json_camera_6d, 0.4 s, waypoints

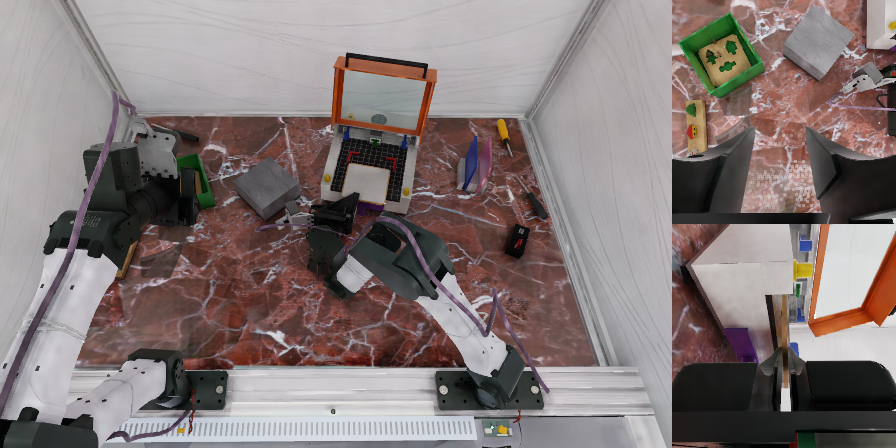R 38 -62 949, 19 -85 50, 2 -50 -86, 5. L -285 -41 746, 12 -35 93, 99 15 -7, 51. Camera 857, 1 -51 -86
{"right": {"position": [0.038, -0.062, 0.949], "rotation": [-0.981, -0.176, 0.081, 0.019, -0.504, -0.864], "gripper": 0.005}, "left": {"position": [-0.285, -0.041, 0.746], "rotation": [0.115, -0.924, -0.364, 0.986, 0.151, -0.073], "gripper": 0.051}}

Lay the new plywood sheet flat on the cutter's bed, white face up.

{"right": {"position": [0.038, -0.060, 0.952], "rotation": [-0.981, -0.173, 0.089, 0.013, -0.513, -0.858], "gripper": 0.000}, "left": {"position": [-0.285, -0.041, 0.746], "rotation": [0.115, -0.924, -0.364, 0.986, 0.151, -0.073], "gripper": 0.052}}
